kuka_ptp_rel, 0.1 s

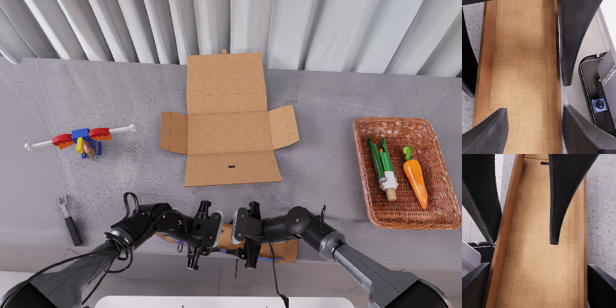R joints 34 91 -47 59 39 -96, 215 -12 28, 4 68 -73, 100 -9 -2, 71. L joints -34 88 -52 -42 47 91, 205 26 36, 0 -56 -83, -98 16 -11, 41. Camera -3 -10 854, 49 0 -87, 1 -100 0

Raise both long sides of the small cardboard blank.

R: PTP_REL {A1 -0.08, A2 -0.01, A3 0.08, A4 0.20, A5 0.14, A6 -0.35}
R: GRIP(68.4)
L: PTP_REL {A1 2.19, A2 -1.50, A3 -0.64, A4 1.09, A5 2.93, A6 -0.15}
L: GRIP(40.3)
